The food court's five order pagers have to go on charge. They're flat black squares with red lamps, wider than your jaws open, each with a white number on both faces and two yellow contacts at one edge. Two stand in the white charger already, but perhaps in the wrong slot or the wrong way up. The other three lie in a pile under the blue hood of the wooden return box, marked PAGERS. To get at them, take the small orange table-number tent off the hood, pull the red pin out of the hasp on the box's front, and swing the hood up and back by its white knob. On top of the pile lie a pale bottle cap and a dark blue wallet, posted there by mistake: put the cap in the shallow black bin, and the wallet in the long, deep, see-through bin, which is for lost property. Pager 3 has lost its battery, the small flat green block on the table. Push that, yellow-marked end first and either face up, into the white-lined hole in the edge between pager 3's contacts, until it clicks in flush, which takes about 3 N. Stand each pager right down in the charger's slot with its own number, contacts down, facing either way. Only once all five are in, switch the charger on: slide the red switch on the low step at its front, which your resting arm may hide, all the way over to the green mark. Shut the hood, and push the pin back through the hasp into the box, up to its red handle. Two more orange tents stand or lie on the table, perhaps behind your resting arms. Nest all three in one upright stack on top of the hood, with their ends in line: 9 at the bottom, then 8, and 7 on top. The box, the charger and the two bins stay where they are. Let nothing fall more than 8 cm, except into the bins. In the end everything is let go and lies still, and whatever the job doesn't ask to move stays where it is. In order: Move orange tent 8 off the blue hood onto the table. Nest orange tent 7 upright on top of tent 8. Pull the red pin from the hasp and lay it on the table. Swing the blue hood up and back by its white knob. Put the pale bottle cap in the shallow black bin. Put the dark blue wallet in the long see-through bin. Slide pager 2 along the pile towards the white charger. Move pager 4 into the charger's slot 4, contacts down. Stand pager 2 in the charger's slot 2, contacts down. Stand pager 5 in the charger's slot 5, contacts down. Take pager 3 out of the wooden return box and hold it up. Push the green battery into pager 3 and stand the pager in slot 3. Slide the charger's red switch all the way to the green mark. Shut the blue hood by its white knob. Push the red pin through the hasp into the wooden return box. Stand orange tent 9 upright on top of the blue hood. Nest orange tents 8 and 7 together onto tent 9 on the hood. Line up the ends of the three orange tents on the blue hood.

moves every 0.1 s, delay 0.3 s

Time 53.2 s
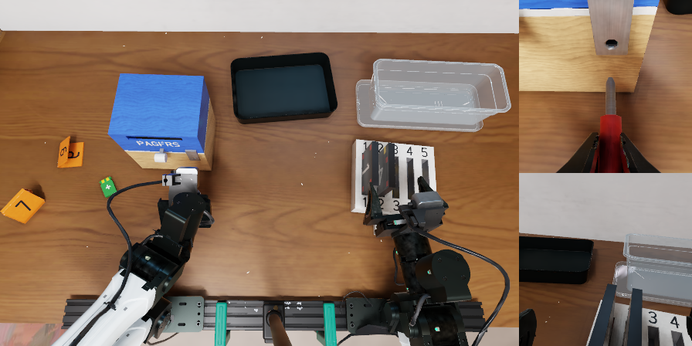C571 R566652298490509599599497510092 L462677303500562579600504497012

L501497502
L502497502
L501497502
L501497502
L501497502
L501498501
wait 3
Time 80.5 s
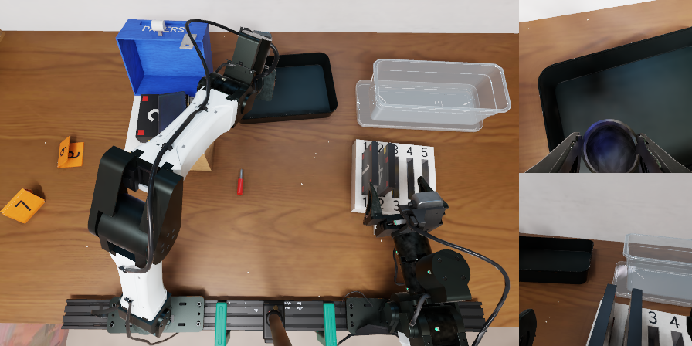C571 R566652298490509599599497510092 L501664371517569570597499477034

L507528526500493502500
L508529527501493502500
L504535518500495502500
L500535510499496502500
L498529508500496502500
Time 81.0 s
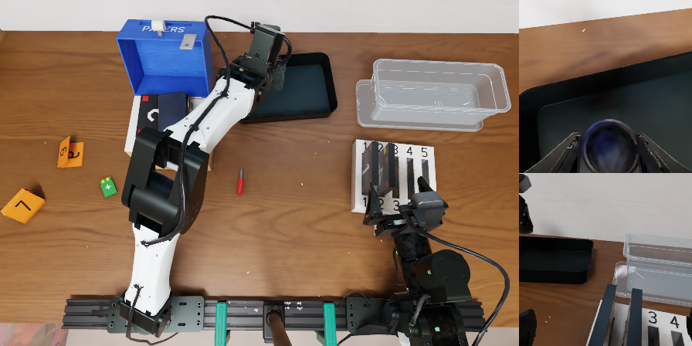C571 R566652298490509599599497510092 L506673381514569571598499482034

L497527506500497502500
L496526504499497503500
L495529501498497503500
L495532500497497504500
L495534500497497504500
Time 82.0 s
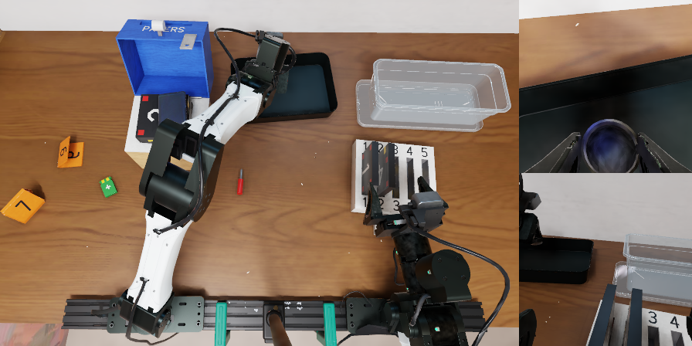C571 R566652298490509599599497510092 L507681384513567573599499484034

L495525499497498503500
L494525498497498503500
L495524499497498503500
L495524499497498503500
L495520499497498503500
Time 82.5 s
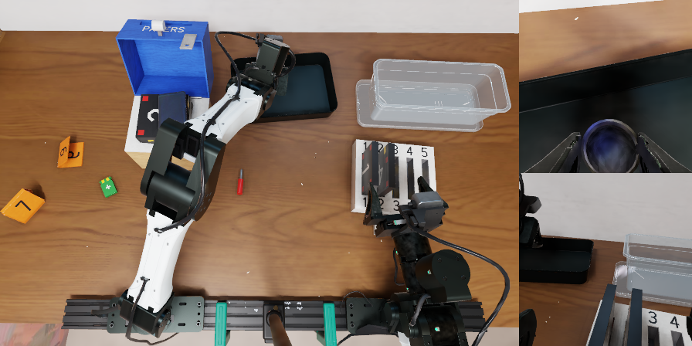C571 R566652298490509599599497510092 L507683384513567573599499484034

L496511499498498502500
L497502501
L499498501
hold
hold
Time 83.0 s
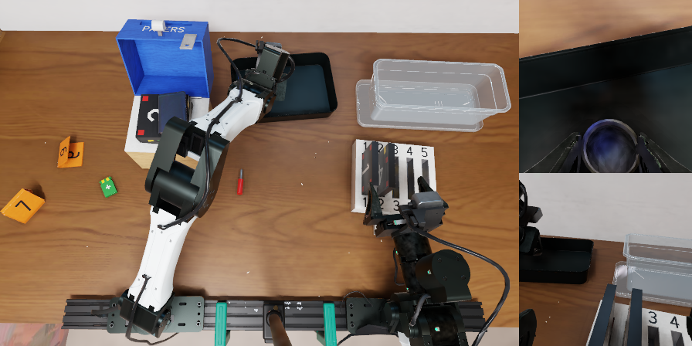C571 R566652298490509599599497510092 L506689383510569571599501485034

L500498501
L501497501
L501497501
L501497501
L501497502
L501497502
L501497502501500500523
L501498501501500500523
L500499501501500500513
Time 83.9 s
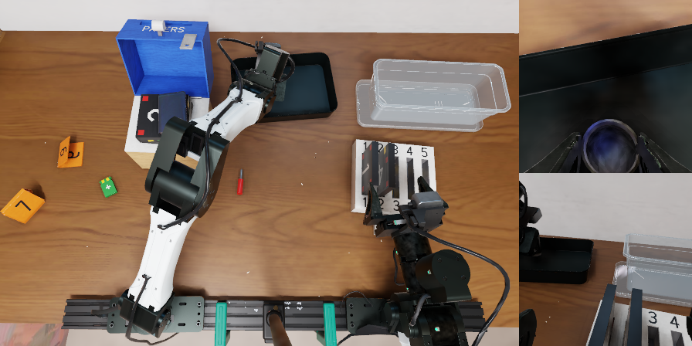C571 R566652298490509599599497510092 L506689383509570571599501486039

hold
hold
hold
hold
hold
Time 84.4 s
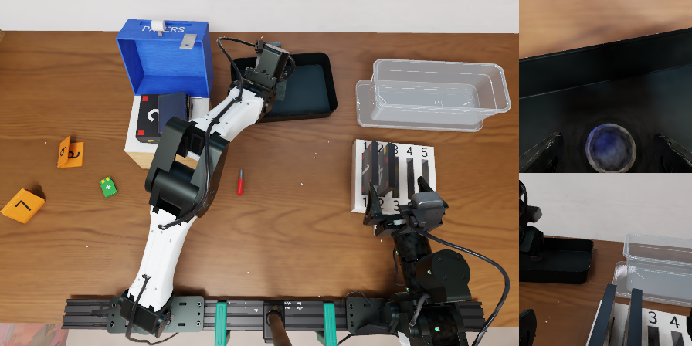C571 R566652298490509599599497510092 L506689383509570571599501486056

L500490499
L500481499
L498466496
L498450496
L498438496504500498500
L494430490507498497500
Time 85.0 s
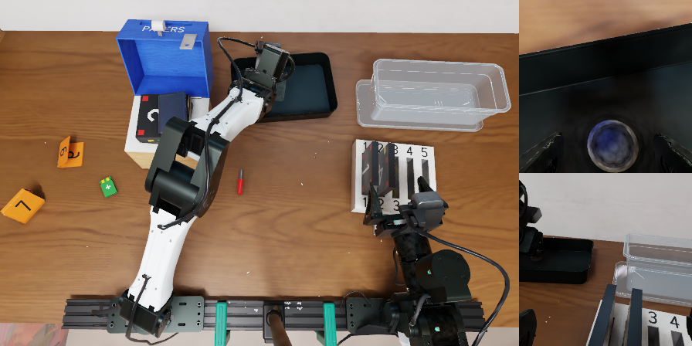C571 R566652298490509599599497510092 L505690382508572569599502486056

L489432482508497497500
L482444471506496498500
L486465476503497499500
L485474475502497499500
L483475470501497500500
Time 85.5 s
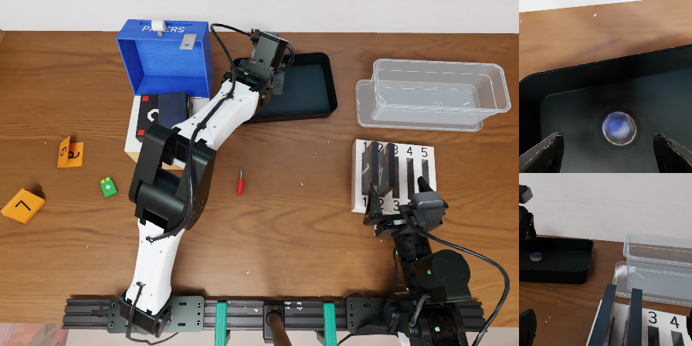C571 R566652298490509599599497510092 L501672376507570571599502488056

L480469464502496500500
L486467475503497499500
R495499501499500500486 L486466474503497499500
R490499503499500500486 L483471469502496499500
R488498504499501500493 L479473462501496500500
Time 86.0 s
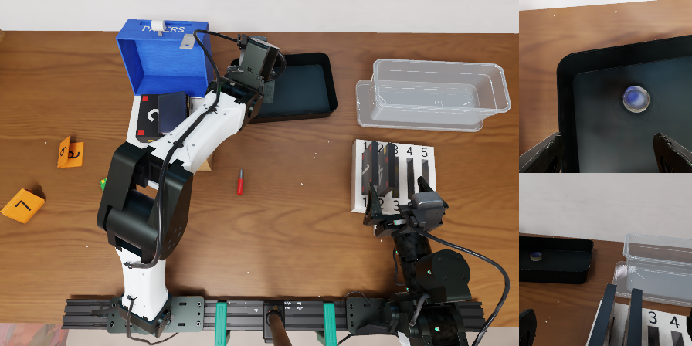C571 R565652298490509599599497511088 L495663367504568573600503492056

R495498503499503501500 L485475472501497499500
R488496505498504501500 L484474472502497499500
R477492508497504502500 L481476469501496500500
R468493510495504502500 L477475462501495500500
R486491508497508502500 L483477473502496500500
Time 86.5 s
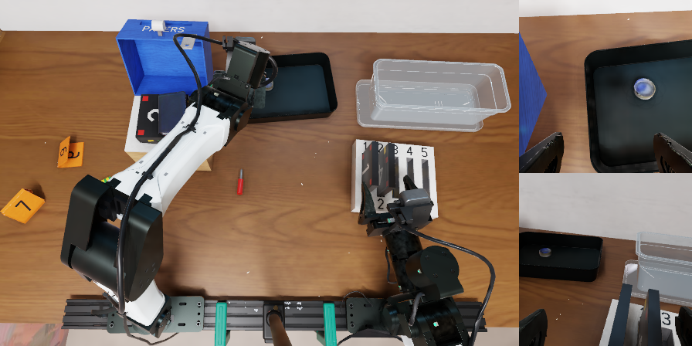C571 R557653300485512598599495515078 L489654357501567574600503496056

R488489509498510503500 L481478474502496499500
R480486510499508504500 L477483472501495500500
R467485512497506504500 L471483467501494501500
R478488510498506503500 L477483475502495500500
R478486510499506504500 L474484475502494500500
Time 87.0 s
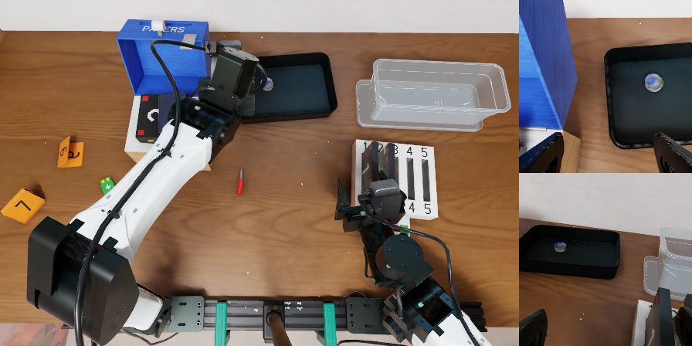C571 R546653302485518597599495516078 L483648348498566575600504500056

R472485511499505505500 L469488474501493500500
R462482512499504506500 L463488470501492501500
R472486509499504505500 L470488477502493500500
R472486509499504506500 L469490478502493500500
R468487510498504505500 L464494476501493501500
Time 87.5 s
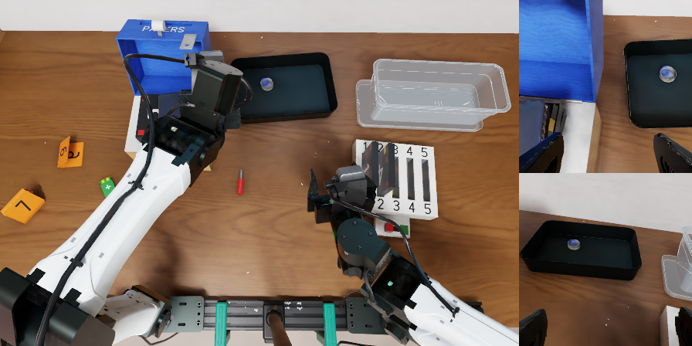C571 R531652306488526596599494514078 L473640338492564577600504507056

R460488512497503504500 L458495472500491501500
R471489509499503505500 L468494478501493501500
R470488508499503505500 L468494479502493501500
R466489509497503504500 L464499478501493502500
R457488511497502504500 L457499474501492502500
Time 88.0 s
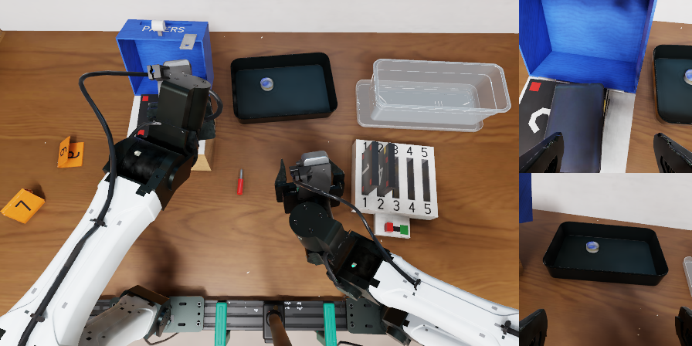C571 R519650310489529595599495513078 L462635331486561578599503515056

R468488508499502506500 L467499479500494502500
R469490508498502505500 L468499479500495502500
R465490509497502504500 L466502478500494502500
R456489511497502504500 L460502474500493502500
R466490507499502505500 L472501479500496501500
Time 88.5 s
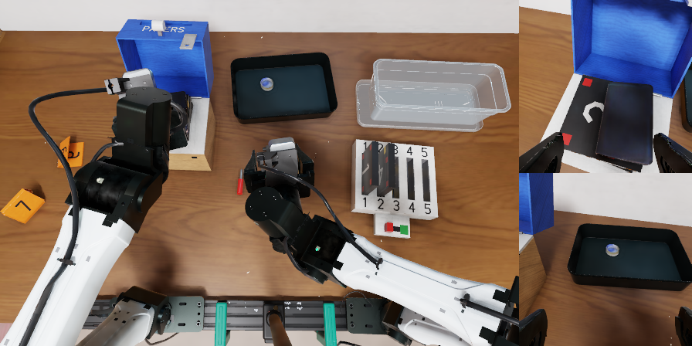C571 R505648314490535593599496512078 L448632325477558578596503527056

R467490507499502505500 L473502480499497501500
R465491508497502504500 L471504479499497501500
R456490510497502504500 L465504475499495501500
R466491507498501505500 L476503480
R465492507498501505500 L476503480499498501500
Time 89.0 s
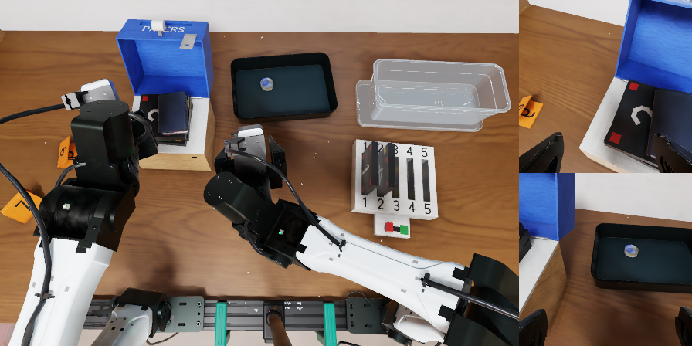C571 R492646317490540591599496512078 L435630319468555577593503537056

R463492507497501504500 L473505479499498501500
R453492509496501505500 L467504476499496501500
R463494505497500505500 L478504482
R463494506497500505500 L479504483499499501500
R461494506496500504500 L476504481500499500500
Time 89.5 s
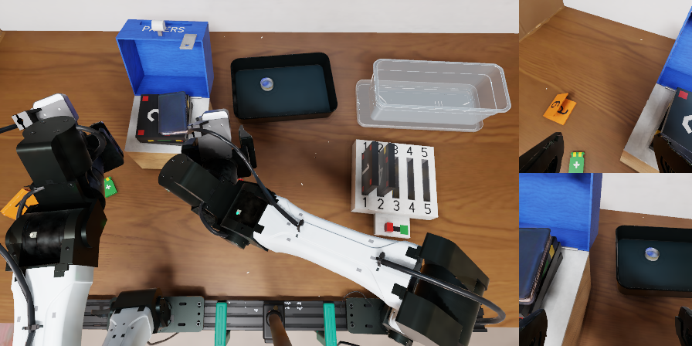C571 R478644322491545589599497511078 L420627311459552575588502547056

R455494507496500504500 L472502479501497500500
R463498504497500505500 L481502485
R469499503498500505500 L487503489500501500500
R475499503498500504500 L488504490500502500500
R477499503498500503500 L488503490501501500500
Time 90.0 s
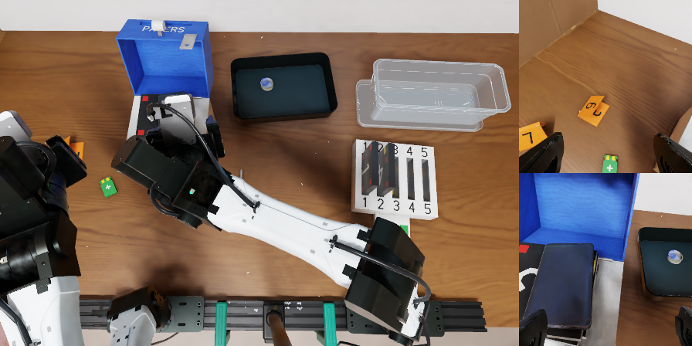C571 R464642325491549587599499511078 L407626304451551571583502556056

R480501501498500503500 L491503491
R483502500499500503500 L497504494500503500500
R487504500 L501504497500503500500
R490506500 L504504498500503500500
R492508501 L503505498
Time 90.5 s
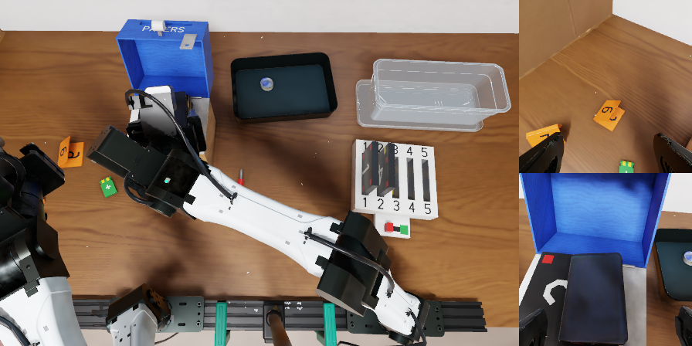C571 R458641328490551586599501511078 L400625300448550570581502559056

R492508503 L503505498
R493508504 L503505498
R494509505 L503505497
R495508505 L503504498
R496509505 L503502499
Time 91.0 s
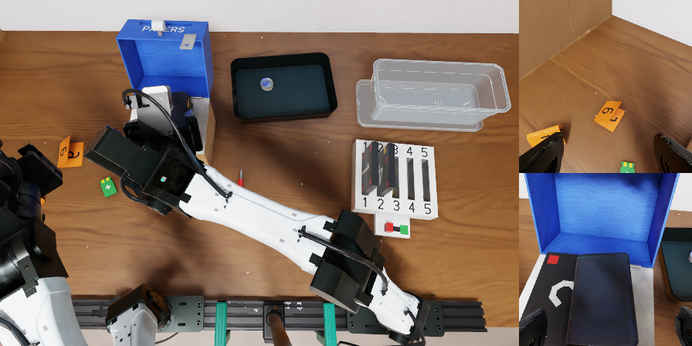C571 R457642328490551586599502511078 L400625300449549570581502558056

R496509503 L502502499
R497509503 L501501500
R497509503 L500501500
R498508503
R498508503
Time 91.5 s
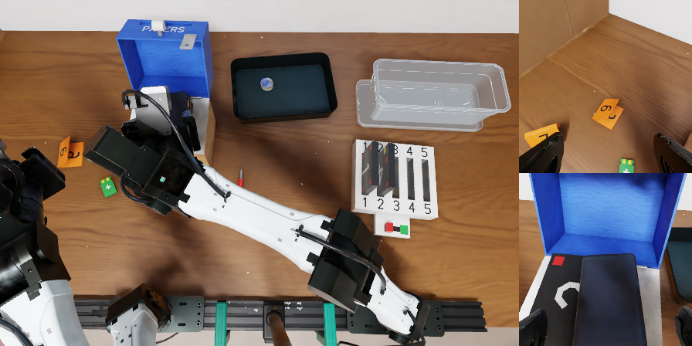C571 R456642328488550586599503511078 L401626300450550571582502556056

R498508503
R498507503
R499504502
R500499502
R500495502
R501496501
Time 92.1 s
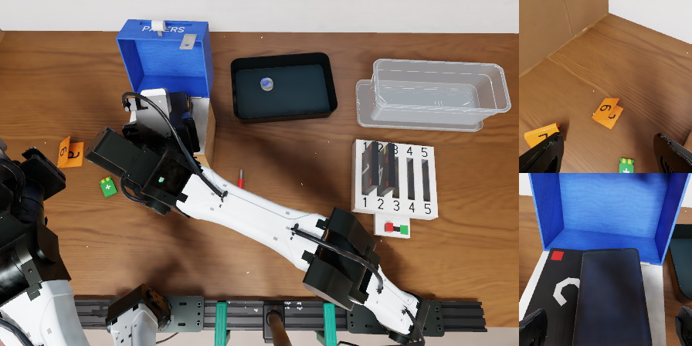C571 R455646328489551585599502512078 L401626300450550571583502556056

R500496501
R500498500
R500498500
hold
hold
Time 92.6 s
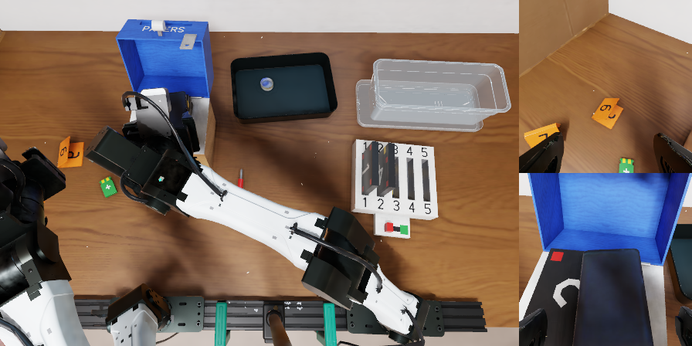C571 R455645329489551585599503511078 L401626300450550571583502556056

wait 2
R499499505
R498500509501501502500
R498510514
R499522515499501499500
R499528513498500497500
R498525510498500497500
R497519508
R497515507
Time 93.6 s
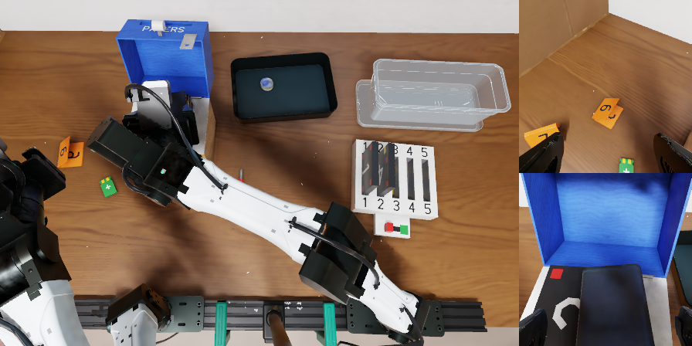C571 R454647334489549586599505509078 L401626300450550571583502556056

R497512506
R498510504
R498509503
R498508503
R499509503
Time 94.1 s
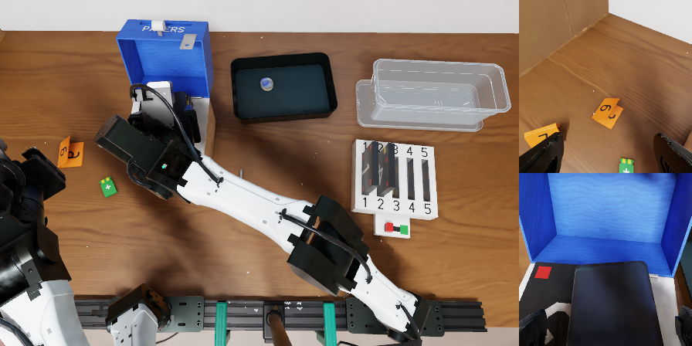C571 R454651337490550586599504509078 L401626300450550571583502556056

R500511502
R500511500
R501513499498499497500
R501515498498499496500
R501515498498499496500
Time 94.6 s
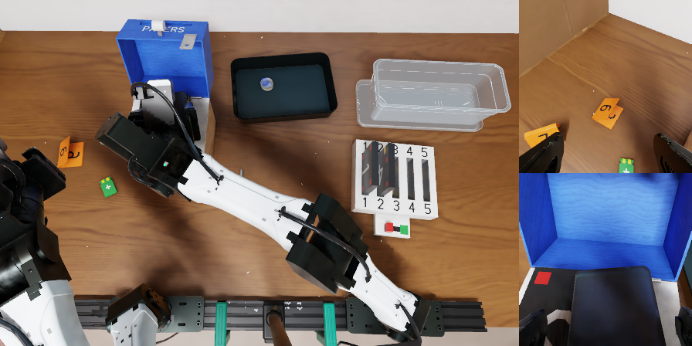C571 R454651338489549587599506509078 L401626300450550571583502556056

R502515498498499497495
R502515498498500497495
R502515498498500497492
R502515498497500497492
R502516498497500497492
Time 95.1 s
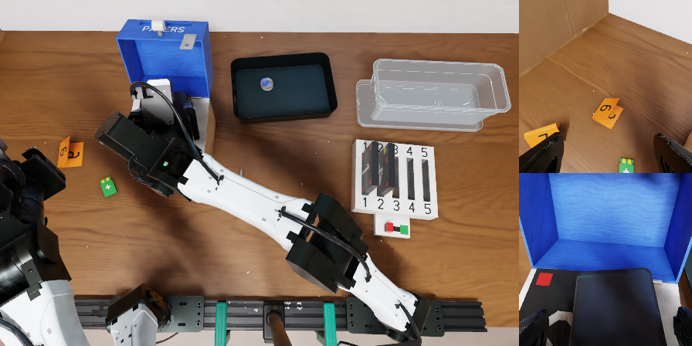C571 R453651338489549587599505510074 L401626300450550571583502556056

R502514498498500497492
R501511498498500498492
R501510498498500498492
R501508498499500499492
R501507498499500499492
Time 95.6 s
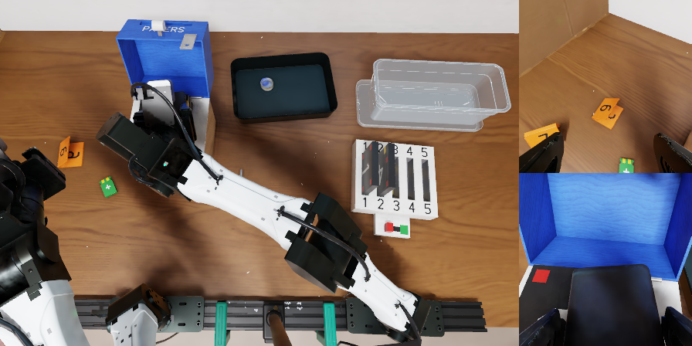C571 R454653338490550586599504510058 L401626300450550571583502556056

R501507498499500499495
R501507498499500499495
R501506498499500499506
R501506498
R501506498
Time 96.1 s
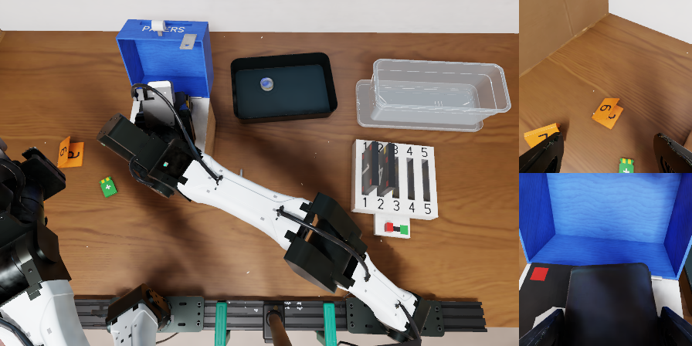C571 R454653338490550586599504510057 L401626300450550571583502556056

R501506498
R501506498
R501506498
R501506498
R501506498
R501506498
R501506498
R501506498
R501506498
R501506498
R501500498
R501494498
R500485498498499499514
R500477499499499500513
R496481501501499502508
R492479504503499506500
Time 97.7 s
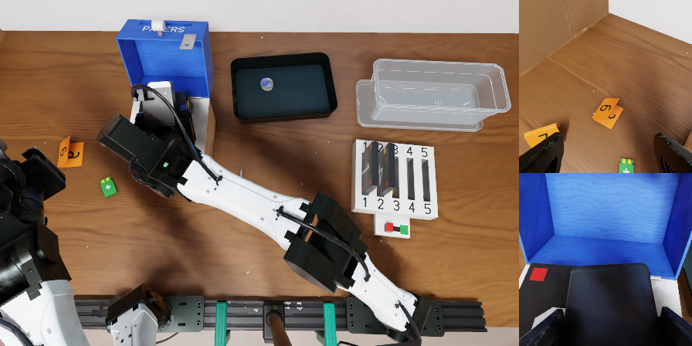C571 R455654337492553585600500509065 L401626300450550571583502556056

R493480504504500506500
R493483504504500506500
R494485504504500506500
R495488503503500505500
R497492503503500503500
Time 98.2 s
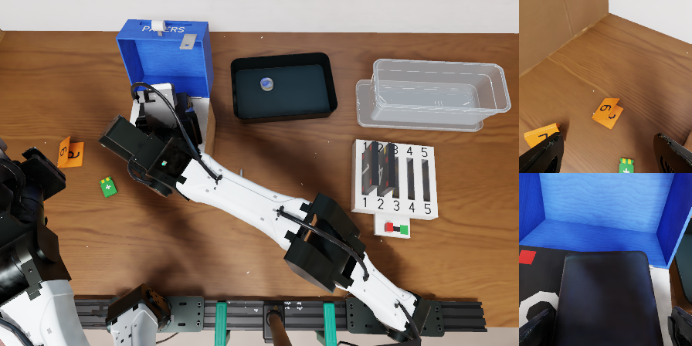C571 R455655337492554584599499510069 L401626300450550571583502556056

R497493503503500503500
R498495502502500503500
R499498501
R500499501
R500500500
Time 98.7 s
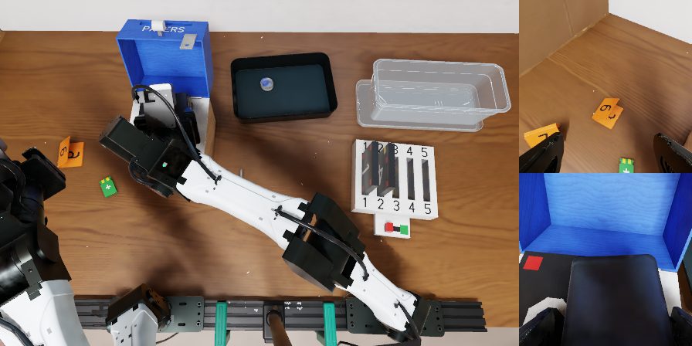C571 R454655338491552585600502510069 L401626300450550571583502556056

hold
hold
hold
hold
hold
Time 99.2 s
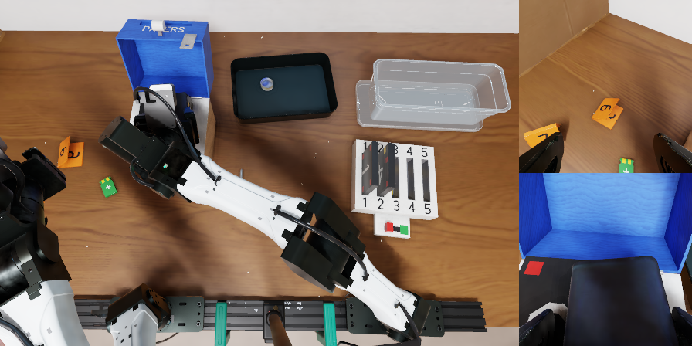C571 R454655338491550586600504509069 L401626300450550571583502556056

hold
hold
hold
hold
hold
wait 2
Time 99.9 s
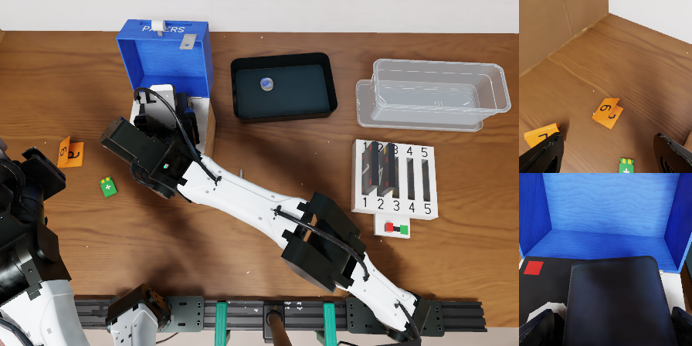C571 R454655338491550586600504509069 L401626300450550571583502556056

R500499500500500500495
R500498500500500500495
R500498500500500500492
R500498501501500500492
R500498501501500500492
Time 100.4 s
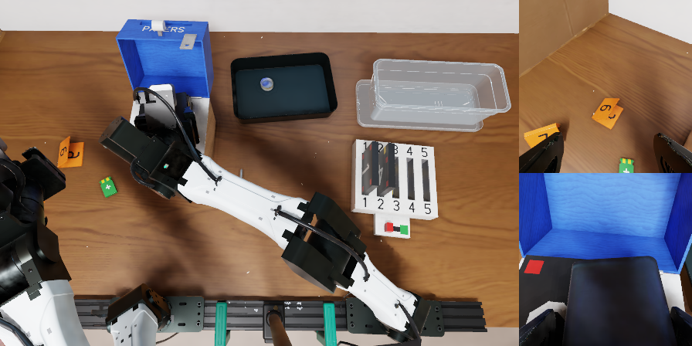C571 R454655338490551586599503510065 L401626300450550571583502556056

R501499501501501500492
R501500500500501500492
R501500500500501500495
R500499501501501501495
R500499501501501501506
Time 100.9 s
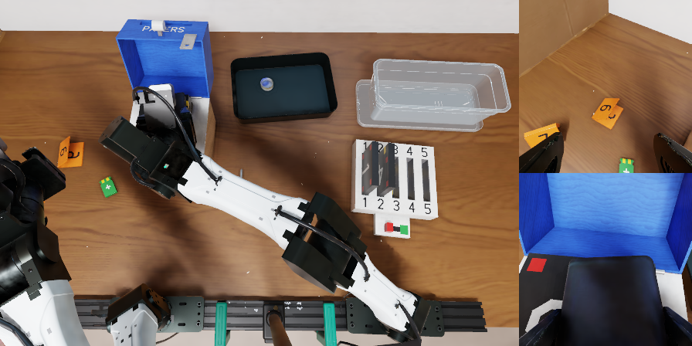C571 R454655338489551585599503511057 L401626300450550571583502556056

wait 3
R501494500
R501487500
R507475502500501501500
R512465504500501502500
R524464508499502504500
R533463512498502506500
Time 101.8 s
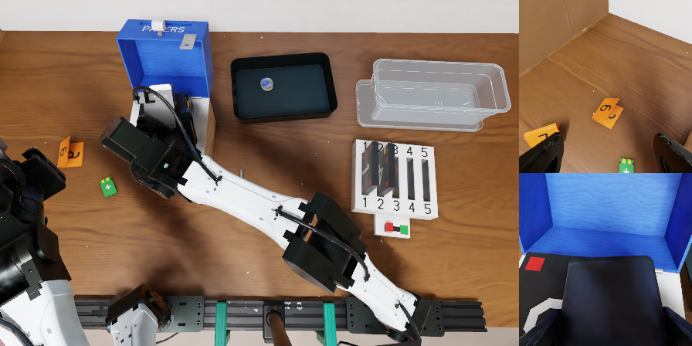C571 R455655337491552585599501510057 L401626300450550571583502556056

R542464515498503507500
R529465511500502507500
R526464509501501507500
R527464507500500508500
R533461507500500508500
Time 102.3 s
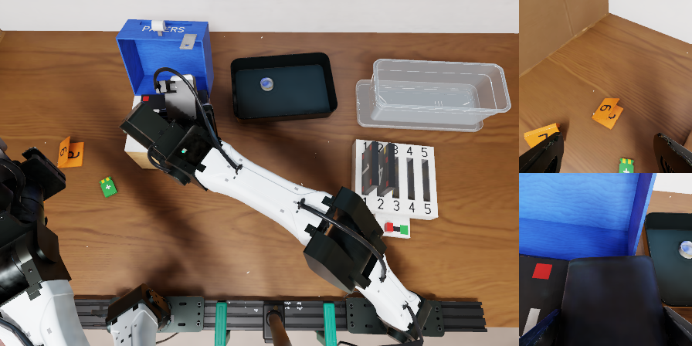C571 R469654340497560580600497506057 L401626300450550571583502556056

R524457508502501509500
R525458510503501509500
R527463508502501508500
R533467508501501507500
R524464509503501508500
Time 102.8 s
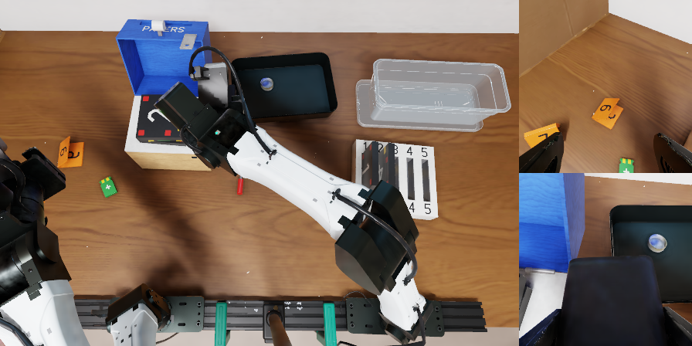C571 R482653343499565576600497504057 L401626300450550571583502556056

R525464509503501508500 L503501502499502499495
R527467509502500508500 L505502505498503499495
R534470510501500507500 L507503507497504498492
R524469509503500507500 L507501506498504499492
R523469509503500507500 L512500510497507498492
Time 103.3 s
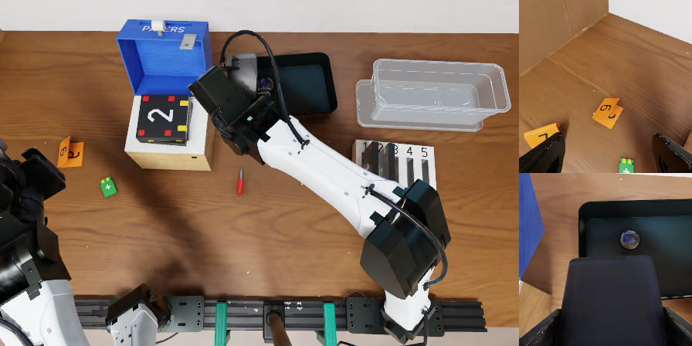C571 R496653345501570571600498501057 L401627300450550571583502556052

R525472508502500507500 L516500515496509497492
R532473509501500506500 L520501520494512496492
R524471510503500506500 L515496516497510498492
R523471510504500506500 L516494517497510498492
R525473509503499506500 L518495519496512498492
